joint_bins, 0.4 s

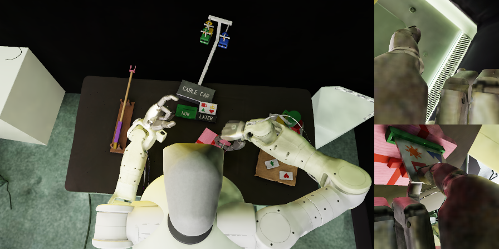R joints 84 -63 -11 108 -111 9 24, 331 -122 147, -30 26 -92, -67 -74 1, 0, tips -26 -92 191, -23 -96 191, -16 -76 100, 4 -80 92, 22 -87 79. L joints 12 -14 80 97 -78 27 33, 396 71 362, -23 -84 49, 96 -10 27, 74, tips -45 64 199, -44 152 197, -12 79 98, 5 80 91, 25 86 80. Camera 5 4 1310, 34 2 -94, 4 -100 -1

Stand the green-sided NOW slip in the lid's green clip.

126 131 128 121 132 126 134 0 128 128 128 128 128 128 128 128 128 128 128 128 128 128 128 128 128 128 128 128 128 128 205 128 128 128 128 128 128 128 128 128 128 128 128 128 128 128
